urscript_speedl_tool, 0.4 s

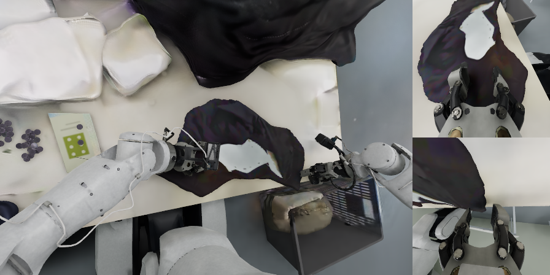R 624 689 -146, -30 91 -30, 93 21 -30, 46. L 234 679 -68, 87 50 -8, -9 0 -100, 49. Camera 717, 33 94 -1, 94 -33 0

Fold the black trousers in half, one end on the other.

speedl(in_tool([0.007, 0.004, 0.015, 0.00, 0.00, 0.00]), a=5) # right
rq_move(253) # right
speedl(in_tool([-0.004, 0.001, 0.004, 0.00, 0.00, 0.00]), a=5) # left
rq_move(149) # left
